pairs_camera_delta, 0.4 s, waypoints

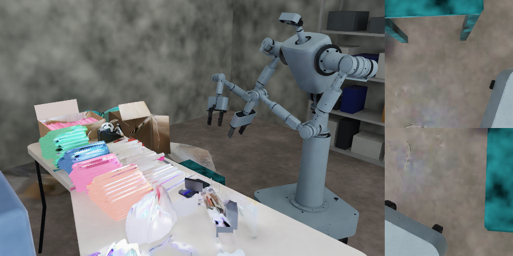R 142 -29 2195, -15 99 -2, -64 -8 76, 88. L 267 34 2109, -28 71 65, 80 -21 57, 88. Base. Head 0 63. Camera 887, 0 -94 -34

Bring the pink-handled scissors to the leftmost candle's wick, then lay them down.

R: position x=+0 y=+0 z=+0 rotation rx=+0.1 ry=+0.1 rz=-0.1 grip=-1 | L: position x=+0 y=+0 z=+0 rotation rx=+0.2 ry=-0.4 rz=+0.0 | base forward=+19 left=+2 turn_left=+0.0 | head pan=+0.0 tilt=-0.1
